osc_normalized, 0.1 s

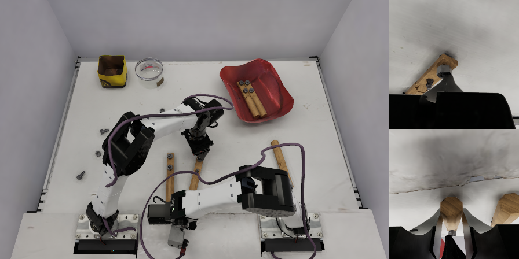R 92 29 21, 28 -6 -96, 22 98 0, 27. L 244 -10 45, 1 -1 -100, 40 -92 2, 0. Camera -164 18 978, 49 0 -87, -1 -100 0

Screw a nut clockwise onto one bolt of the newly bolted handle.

[0.000, 0.000, 0.000, 0.000, 0.000, 0.000, 1.00, 0.005, 0.003, 0.000, 0.001, 0.004, -0.302, 1.00]
